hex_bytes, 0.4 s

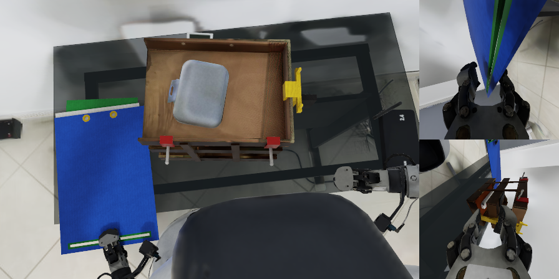R 325 832 65, -92 39 2, -39 -91 14, 39. L -303 1047 -84, -38 31 87, 13 95 -28, 43. Camera 1056, 0 98 20, 100 0 0

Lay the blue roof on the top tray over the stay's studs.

800800800800800800AB07F37F58337F87F57FDA20
